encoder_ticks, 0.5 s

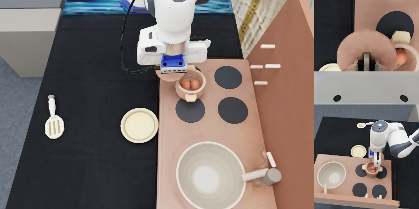R joints 7 13 6 -131 -2 142 56, 514 120 157, -3 -1 -100, -6 100 0, 8. Camera 946 94 737, -46 -2 -89, -1 100 -2
2130,2193,2115,562,2025,3662,2689,8

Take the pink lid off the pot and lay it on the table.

2062,2149,2084,453,2037,3740,2541,1
